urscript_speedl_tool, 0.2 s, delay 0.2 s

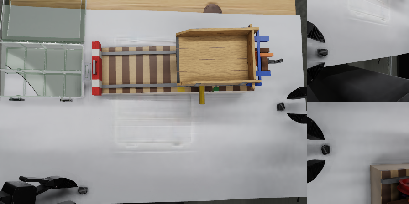R 423 648 35, -25 97 0, -1 0 100, 36. L -134 657 -174, 71 70 -5, -7 0 -100, 36. Camera 699, 9 99 7, 100 -9 0

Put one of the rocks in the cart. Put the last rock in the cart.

speedl(in_tool([-0.006, -0.001, 0.027, 0.00, 0.00, 0.00]), a=5) # right
rq_move(154) # right
speedl(in_tool([0.002, 0.001, 0.029, 0.00, 0.00, 0.00]), a=5) # left
rq_move(155) # left
